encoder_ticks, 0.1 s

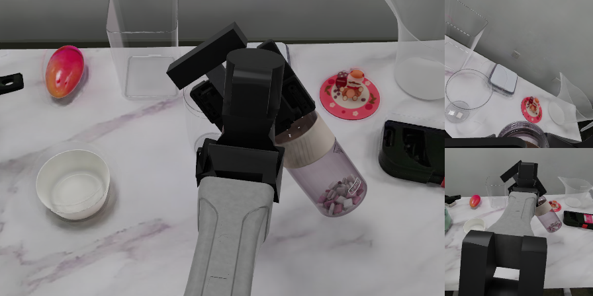R joints -28 80 64 -8 -3 -39, 373 -225 222, 82 -39 -42, -11 -82 56, 66. Camera -71 8 813, 55 -20 -81, -34 -94 0
1725,2959,2772,1955,2019,1603,66

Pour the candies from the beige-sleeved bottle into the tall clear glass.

1772,3042,2906,1858,2073,1487,25
